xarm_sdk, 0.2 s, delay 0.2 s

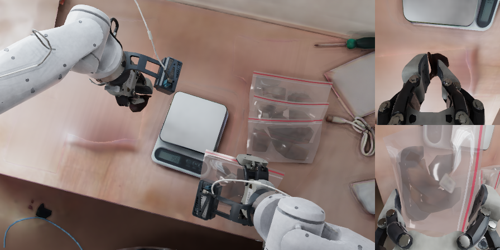R 336 -59 85, 41 36 -84, 90 0 44, 112. L 469 189 82, 2 -34 -94, -100 -3 -1, 11. Camera 131 0 1043, 30 8 -95, 25 -97 0
right.set_servo_cartesian([336.4, -59.0, 84.8, 152.1, -18.7, 99.9])
right.set_gripper_position(752)
left.set_servo_cartesian([468.9, 188.8, 82.4, -179.6, -19.7, -88.4])
left.set_gripper_position(75)

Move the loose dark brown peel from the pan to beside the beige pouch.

right.set_servo_cartesian([366.3, -22.3, 94.5, 152.4, -18.9, 99.8])
right.set_gripper_position(481)
left.set_servo_cartesian([461.3, 245.5, 81.2, -179.6, -19.7, -89.0])
left.set_gripper_position(2)
